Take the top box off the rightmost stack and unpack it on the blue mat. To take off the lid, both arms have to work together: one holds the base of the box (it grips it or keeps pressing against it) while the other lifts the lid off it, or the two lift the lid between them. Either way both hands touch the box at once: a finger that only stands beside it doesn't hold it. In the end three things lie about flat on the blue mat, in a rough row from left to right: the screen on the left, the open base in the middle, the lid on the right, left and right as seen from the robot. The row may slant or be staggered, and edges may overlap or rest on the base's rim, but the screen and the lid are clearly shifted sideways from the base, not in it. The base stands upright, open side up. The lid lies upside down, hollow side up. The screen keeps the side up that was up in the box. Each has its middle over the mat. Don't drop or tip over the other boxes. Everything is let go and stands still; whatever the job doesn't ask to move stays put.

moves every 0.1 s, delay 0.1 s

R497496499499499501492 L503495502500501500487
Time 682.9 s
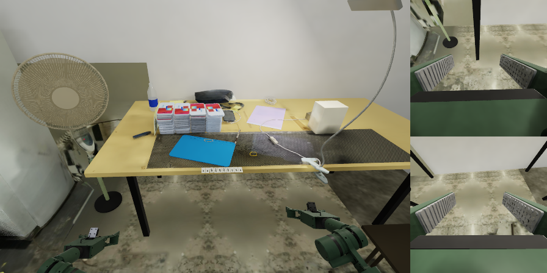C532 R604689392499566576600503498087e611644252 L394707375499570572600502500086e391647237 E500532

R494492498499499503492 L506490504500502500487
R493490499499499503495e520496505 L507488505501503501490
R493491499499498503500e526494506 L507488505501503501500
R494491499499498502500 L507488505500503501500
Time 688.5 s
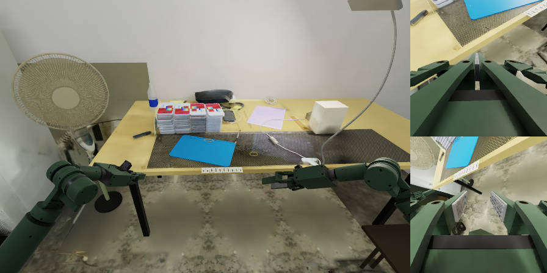C532 R560640384437563546575564516046e638620282 L437644400529568567585514450000e385629287 E500532

R493494499499499502500 L508490504
R492494500499499503500 L508491504500503500500
R491494500498499503500 L509491505500503501500
R491493499498498502500 L509489505501503501500
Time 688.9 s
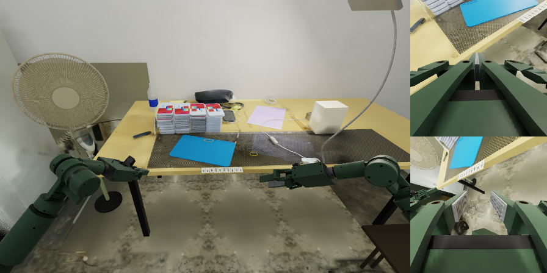C532 R557637384434561544573567516046e638619283 L441640402531569566583515446000e386626291 E500532

R491493499499498503500 L510489505501503500500
R491493500499499503500 L510490505500503500500
R491494500499499503500 L510490505500503501500
R490493499499499503500 L509490505501503501500
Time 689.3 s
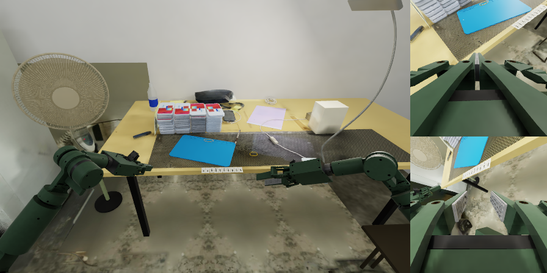C532 R553635384431559541569570517046e636618285 L445636404533568565580516443000e388622294 E500532

R492494499499499502500 L508491504
R492495500499498502500 L509492503500502501500
R491495500499498503500 L510492504500503501500
R491494500499499503500 L510490505
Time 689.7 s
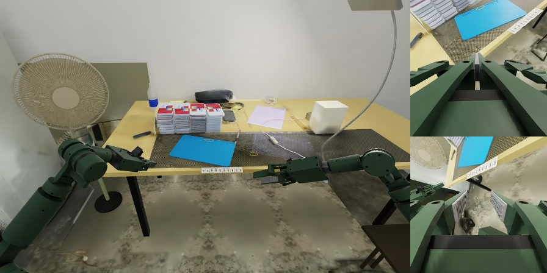C532 R550632383427557539566573517046e634618287 L449633405535569564578517440000e389619298 E500532

R491494500499499502500 L510490505500503500500
R491494500498499502500 L511491505500503500500
R491494499498499503500 L510491505501503501500
R490494499499498503500 L511491504501503501500
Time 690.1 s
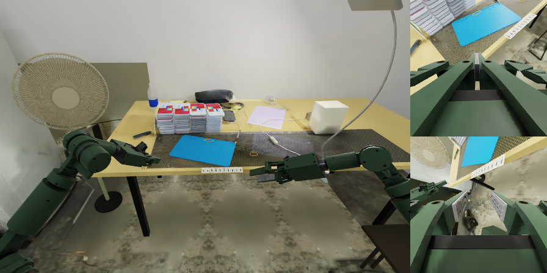C532 R546630383425555536563576516046e632617289 L453629407537569563575518436000e391615301 E500532

R492495500499499502500 L509492504
R492495500499499502500 L509492504500502500500
R491495500499499503500 L511492504500503500500
R491495500499499503500 L511491505501503501500
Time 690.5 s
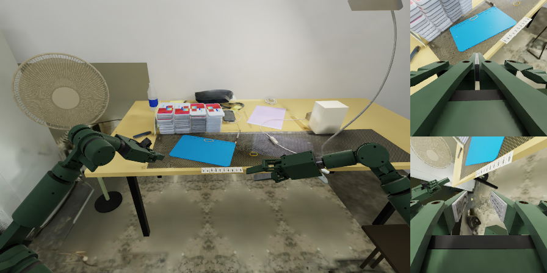C532 R542627383422553534560578516046e631616291 L458626409539569562573518434000e393611304 E500532

R491495499499498503500 L511491505501503501500
R490494500499498503500 L511491504500503501500
R490494500498499503500 L511492504500503501500
R491495499499499502500 L511491505501503500500
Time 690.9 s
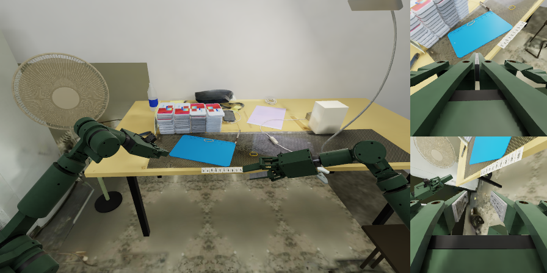C532 R538625383419550532556581516046e629616292 L462623411540569560570520431000e396607307 E500532

R492496500499499502500 L510492504500503500500
R491495500499499503500 L510493504
R491494500499498503500 L510492505501502501500
R491495500499498502500 L511492504501503501500
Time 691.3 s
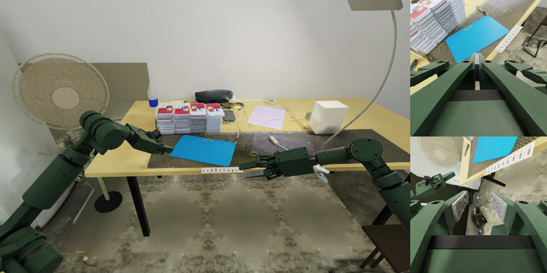C532 R535623383417547529553583516046e627615293 L467620413542569559567520429000e398603309 E500532

R491495500499499502500 L511491504500503500500
R490495499498499503500 L511491505500503500500
R490495499498499503500 L511491505501503501500
R491495500499498503500 L511492504501503501500
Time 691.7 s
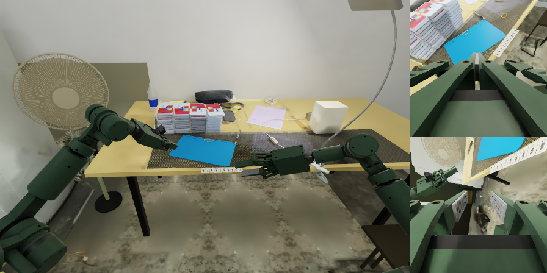C532 R531621383415545527549586515046e624614295 L471617415544569557563521426000e401598311 E500532

R492495500499498503500 L510493504
R492495500 L510492504500502500500
R491495500499499502500 L511492504500503501500
R490495500498499503500 L511491505500503501500
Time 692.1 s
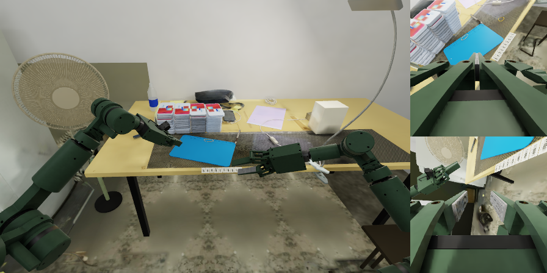C532 R527619383412542524546588514046e622614296 L476614416545570556560522423000e403593313 E500532

R490495500499499503500 L511491505501503500500
R491495499499498503500 L511491504501503500500
R491495499499498503500 L511492504500503501500
R492495500e489501503 L510492504
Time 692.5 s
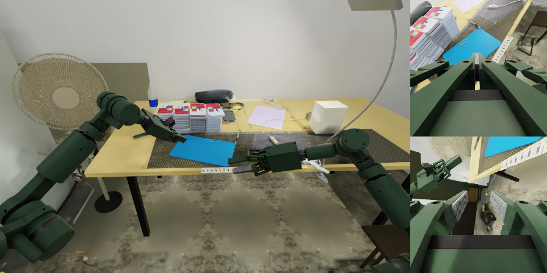C532 R523617383410538522542590514046e619613298 L481611418547570554557523421000e406588315 E500532

R493496500499499502500e489501502 L508493503500502500500
R494496500 L506495502
R494493500499499501500 L506492503501502500500e511492500
R492490499499499502500 L507489503e512489500
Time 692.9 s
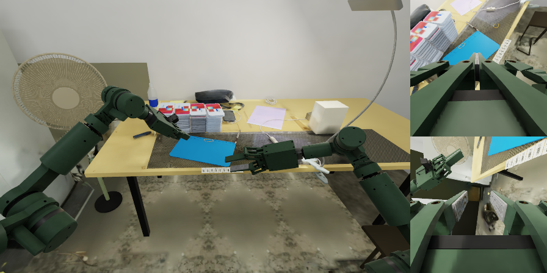C532 R521614383409537520540591513046e616613299 L483608420549569553554523419000e409583315 E500532

R492488499 L508487502500502501500
R492488500499499502500 L507486503
R492488500 L507486503500502500500
R492488500499499502500 L507487502
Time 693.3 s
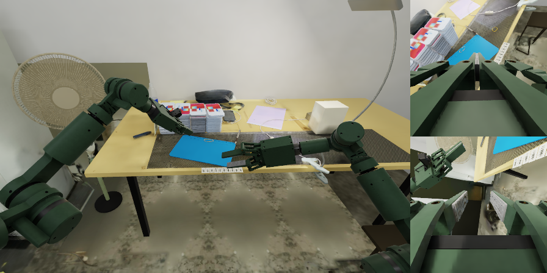C532 R518609383408534519537592513046e615611301 L487603421549570551552523418000e413577316 E500532

R495493500 L504492502
R499498500 L501497501
hold
Re495502499
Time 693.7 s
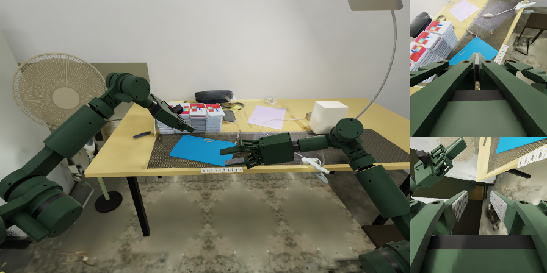C532 R516608383407533518536593512046e614610302 L487601421550570551552523418000e414574316 E500532

Re495502499
B505501500
B510502498
B515502497
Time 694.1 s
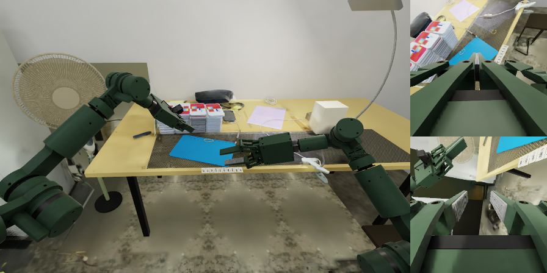C532 R516607383407533518535593512046e613610302 L488601421550570551552523418000e414574317 E500532

B518503497
B519504497
B519504496
B519505496
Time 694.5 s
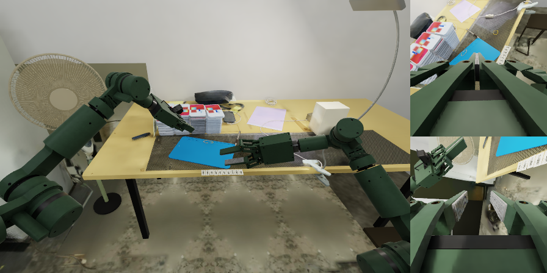C532 R515605386407533517535593512046e612608305 L486599424549570551552523418000e413571319 E500532

B519504496
B519505496
B519504496
B519505496
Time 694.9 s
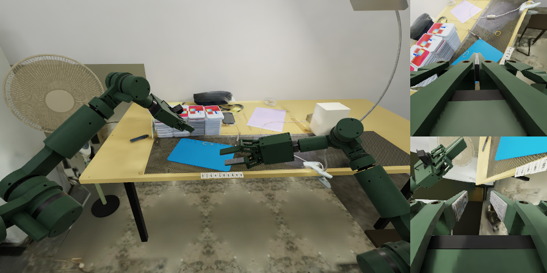C532 R510605386407533518535593512046e606607305 L481598424550570551552523418000e407571319 E500532

B519504496
B519504496
B519504496
B519505496
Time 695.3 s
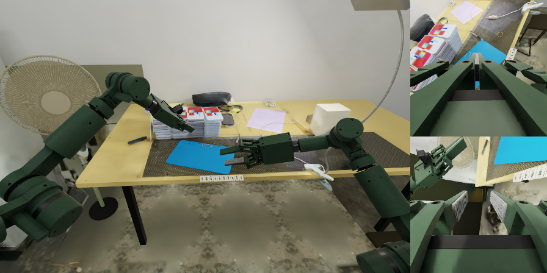C532 R514603388407533518535593512046e610605306 L485596425550570551552523418000e411569320 E500532

B519505496
B519505496
B519505496
B519504496
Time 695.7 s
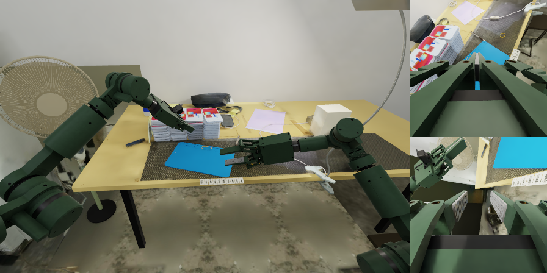C532 R514606386407533517535593512046e611608305 L485599424550570551552523418000e412572319 E500532

B519504496
B519504496
B519505496
B519505496
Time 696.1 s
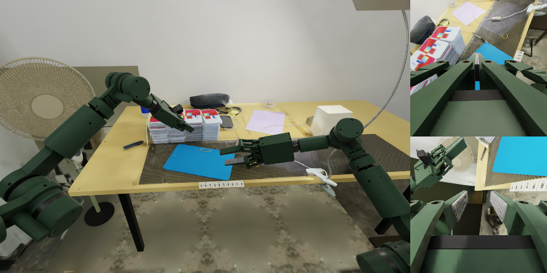C531 R518599388407533518535593512046e615602306 L490593426550570551552523418000e416566321 E500532

B519505496
B519504497
B519504496
B519504496
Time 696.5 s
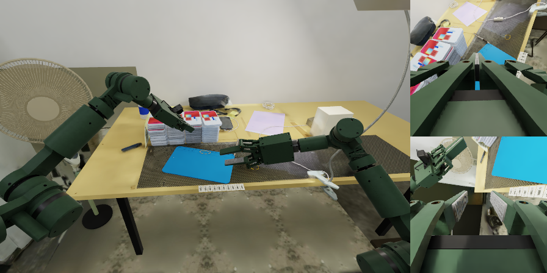C532 R515606387407533517535593512046e611608306 L486599425549570552552523418000e412572319 E500532

B519505496
B519505496
B519505496
B519504496
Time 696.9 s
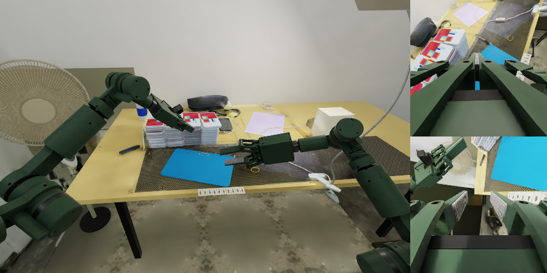C532 R518605387407533517535593513046e615608306 L489599425549570552553523418000e416571319 E500532

B519504496
B519504496
B519505496
B519505496
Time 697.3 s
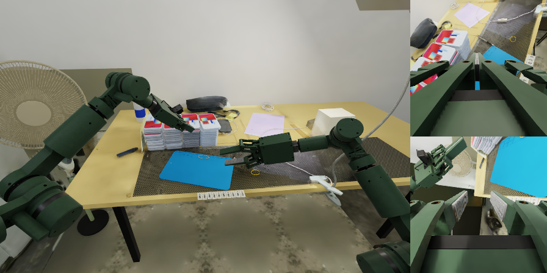C533 R513605380408533519536593512046e608608298 L484599419550570551551523417000e409572315 E500532

B519505496
B519505496
B519504496
B519504496
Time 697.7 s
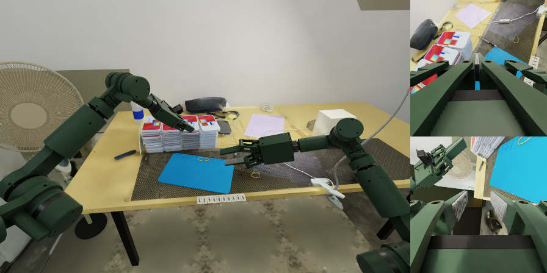C531 R514603388407533517535593512046e611605307 L485596426550570551552523418000e412569321 E500532

B519504496
B519505496
B519505496
B519505496
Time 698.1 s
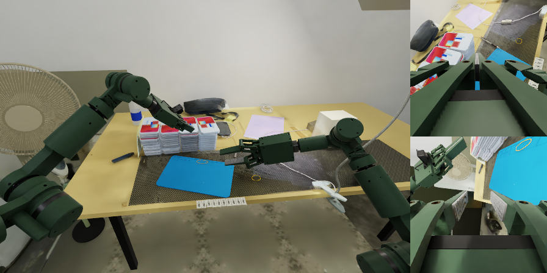C532 R515605386407533517535593513046e612607306 L486598424549570552553523418000e413571318 E500532

B519504496
B519504496
B519504496
B519505496
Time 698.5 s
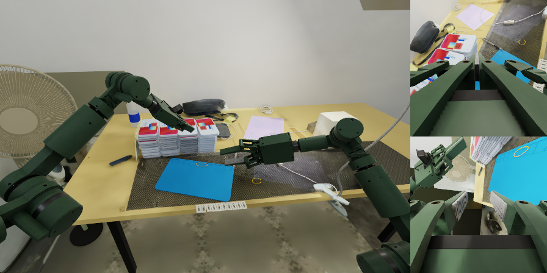C532 R512607390407533518535593512046e608610308 L483601428550570551551523418000e409574323 E500532

B519505496
B519505496
B519505496
B519504496
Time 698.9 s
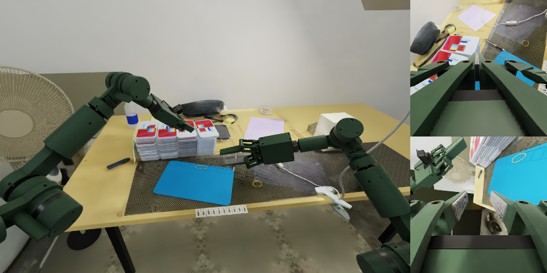C533 R516607385407533517535593513046e614610304 L487601422549570552553523418000e415573317 E500532

B519504496
B519504496
B519505496
B519505496
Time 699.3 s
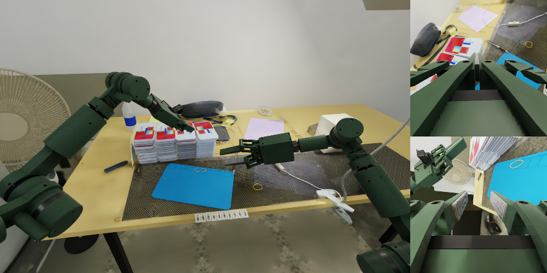C533 R515608385407533517535593512046e612611305 L486602423549570552552523418000e413575318 E500532

B519505496
B519505496
B519504496
B519504496
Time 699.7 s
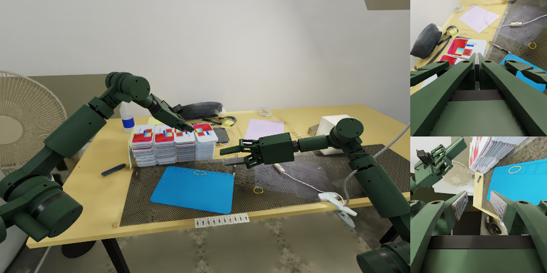C532 R516608390407533517535593513046e613610310 L487601428549570552552523418000e414574322 E500532

B519504496
B519505496
B519505496
B519505496
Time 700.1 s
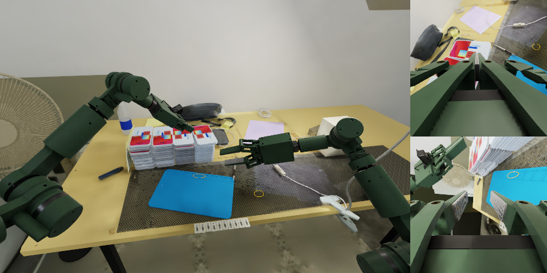C532 R515607386407533518535593512046e612609305 L486600424550570551552523418000e413573319 E500532

B519505496
B519504496
B519504496
B519504496
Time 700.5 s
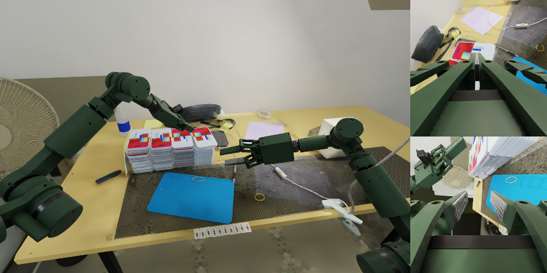C533 R518608384407533517535593512046e614611303 L489602421550570552552523418000e415574316 E500532

B519505496
B519505496
B519505496
B519504496
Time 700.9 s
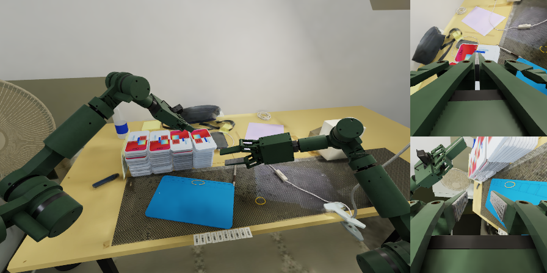C533 R515606386407533518535593512046e611609305 L486600424550570551552523418000e412572320 E500532

B519504496
B519504496
B518505496
B518505496
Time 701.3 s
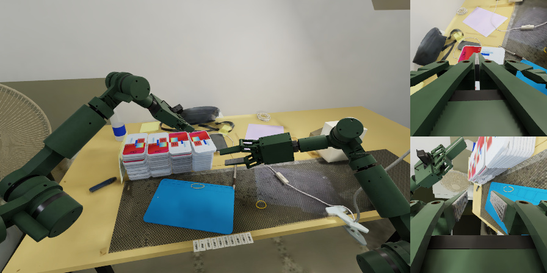C532 R514608382407533517535593512046e611610301 L485601420549570552552523418000e412574314 E500532

B518505496
B519505496
B519504496
B519504496
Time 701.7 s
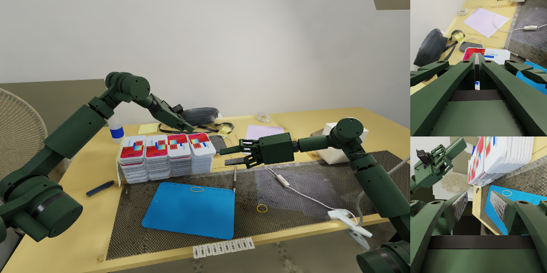C532 R517607385407533518535593512046e613610304 L488601423550570551552523418000e414573318 E500532

B519504496
B519504496
B519505496
B519505496
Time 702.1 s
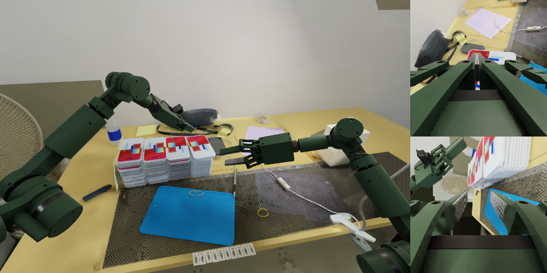C533 R517610384407533518535593512046e613613302 L488604422550570551551523418000e414577317 E500532

B519505496
B519505496
B519504496
B519504496
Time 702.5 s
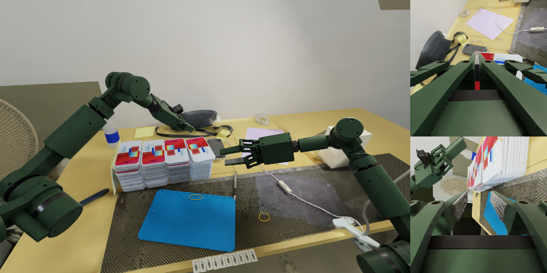C532 R516606386407533517535593513046e614609305 L487600423549570552553523418000e415573318 E500532

B519504496
B519504496
B519505496
B519505496
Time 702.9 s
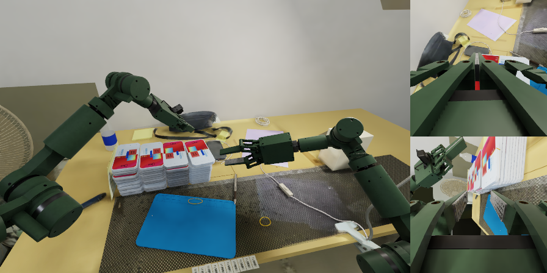C532 R519605386407533516535593513046e617608306 L490599424549570552553523419000e418571318 E500532

B519505496
B519504497
B519504496
B519504496
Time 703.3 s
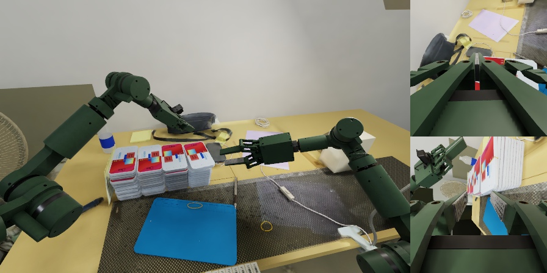C532 R516606380407533517535593513046e613609300 L487600418549570552553523418000e414572312 E500532

B514503497
B509503498
hold
hold
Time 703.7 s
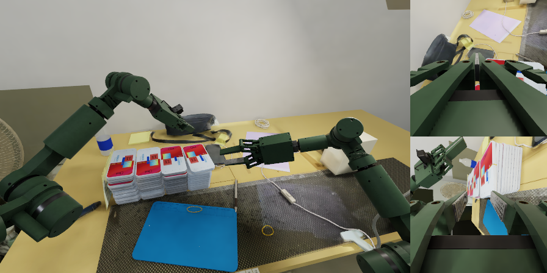C532 R513608386407533518535593512046e609611304 L484602424550570551552523418000e410574319 E500534

hold
E500591
E500591
E500549
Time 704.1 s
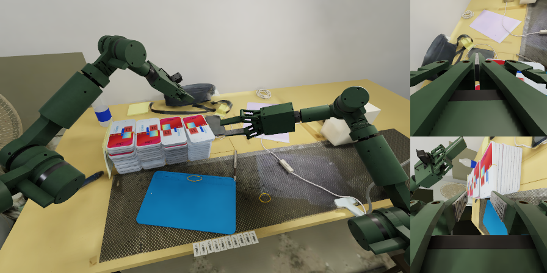C541 R513602385407533517535593513046e610604305 L484595423549570552552523418000e411568317 E500543

E500510
hold
hold
R500503498499500502500 L500505502
R500506496499500504500 L499511505
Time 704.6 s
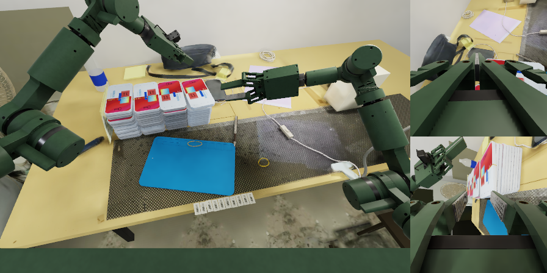C550 R516607383407532517534593512046e613611302 L487601422550570552552524418000e414573317 E500550

R500507496499500504500 L499513506
R501507496498500504500 L499513505
R501506496498500505500 L499513505500501501500
R501506496498500505500 L499514506
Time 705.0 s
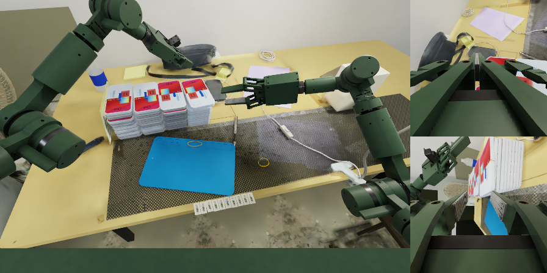C550 R517610382405526517528596510046e613615299 L487607424549570551551524418000e415574316 E500550

R501507496498500505500 L500512506e505504498
R501507496499500504500 L500512505e505505498
R501511495498500506500e495511488 L500512503
R501511493497500508500e493509485 L499509502
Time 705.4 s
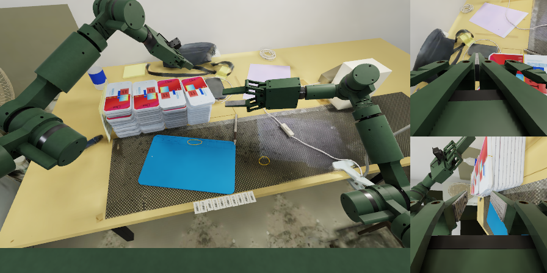C550 R518607379403519515520598508046e614613296 L487605425549570552552524418000e417567314 E500550

R500509492497500508500 L500508501
R501511493497500508500 L500509501
R501508495498501506500 L500507500
R497508496498501506500 L500507500
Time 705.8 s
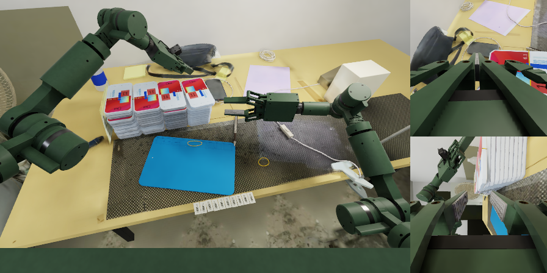C550 R517617377402509516510599503046e610625290 L487615427550570551551524417000e416576316 E500550

R494509495497500507500 L500509500
R493510495497500508500 L500510499
R495506497498500505500e477506495 L500506499
R491501500 L501502497
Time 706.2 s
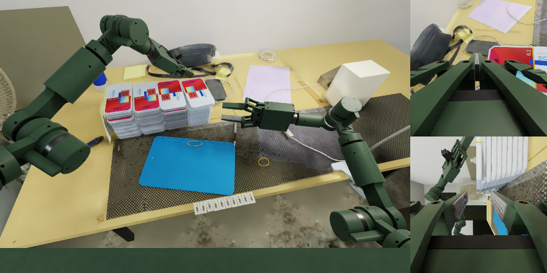C550 R515621375401500516500600500046e605628287 L487618427550570551551524417000e416579315 E500550

R487499502 L502500494
R486500501 L502500493e502514496
R486499501e480497501 L502500494e503513496
R486499502e480497501 L503500494
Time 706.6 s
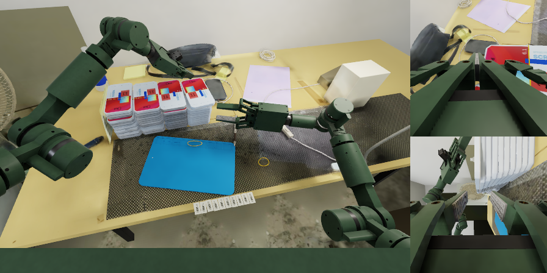C550 R510621376401501516500600500046e599628287 L488618424549570551551524417000e416582315 E500550

R489498502 L502501495
R495499500 L503501493
L503500490
L503500490
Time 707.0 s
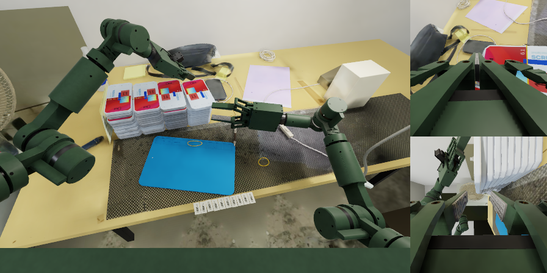C550 R507621376401500516500600499046e595628288 L489618421550570551551524417000e416586314 E500550

L503501492
L502501493
L502500493
L502500494
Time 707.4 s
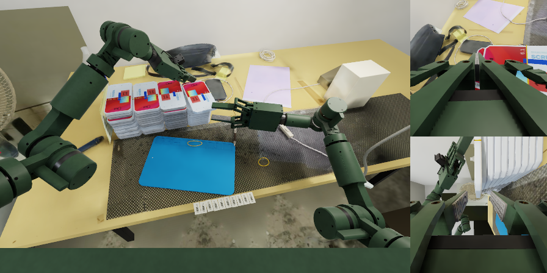C550 R507621376401500516500600500046e595628288 L490618418550570551551524417000e416589313 E500550

L502500495
L502500495
L502500495
L501500496
